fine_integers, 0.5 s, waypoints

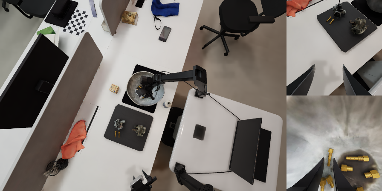R 430 -118 35, 20 50 -84, 78 -60 -17, 21. L 286 377 168, 54 -39 -74, -58 -81 0, 59. Camera 378 61 967, 6 -19 -98, -94 -34 1
42996,-11763,3502,-24403,-11350,-5770,2075,28628,37711,16833,26148,-8399,10032,5929

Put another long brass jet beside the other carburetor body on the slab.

43500,-11062,2052,-24511,-11279,-5815,2173,28637,37715,16850,26151,-8396,10014,6020
